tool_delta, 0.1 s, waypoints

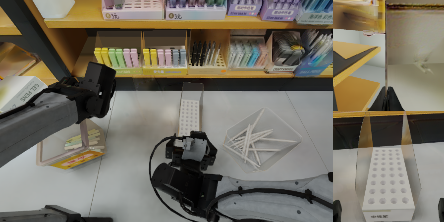R 78 489 221, 12 27 95, 99 -1 -12, 98. L -339 349 296, -95 8 31, -31 5 -95, 2. Camera 581, 0 83 56, 100 0 0

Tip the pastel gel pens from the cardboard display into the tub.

R500500500500501499501 L500501500500500502498
